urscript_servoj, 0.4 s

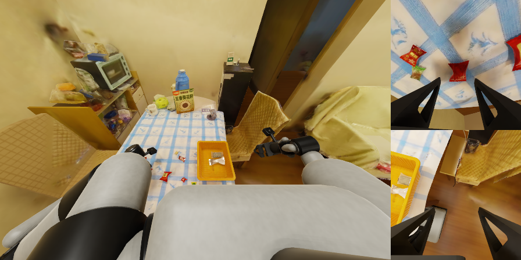R joints 26 45 26 -138 25 73 -25, 429 -331 148, 48 13 -87, 26 -97 0, 89. L joints 18 60 0 -125 -19 69 -62, 355 371 48, -1 0 -100, -61 -79 1, 69. Torso joints 686. Base. Camera 66 61 690, 69 0 -72, 0 -100 0
servoj([0.4500, 0.7889, 0.4617, -2.4137, 0.4447, 1.2819, -0.4321]) # right
rq_move(2) # right
servoj([0.3225, 1.0409, -0.0050, -2.1782, -0.3300, 1.2078, -1.0855]) # left
rq_move(61) # left
set_torso([0.686])
set_base([0.000, 0.000, 0.0000])

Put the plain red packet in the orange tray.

servoj([0.3154, 0.9770, -0.0498, -2.0941, -0.3609, 1.1593, -1.0432]) # left
rq_move(59) # left
